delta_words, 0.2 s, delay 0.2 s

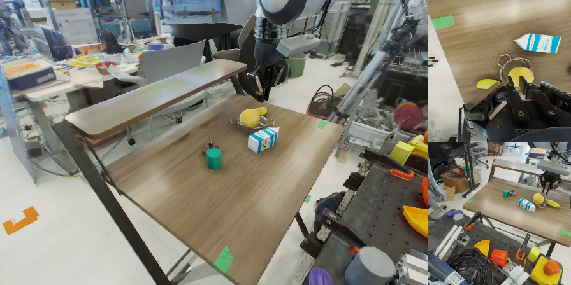R 149 291 642, 0 100 0, -74 0 -67, 19. Camera 401, 0 58 81, 100 -1 0

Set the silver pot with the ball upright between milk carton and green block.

R right 5 down 18 away 22 ccw 2 open 1
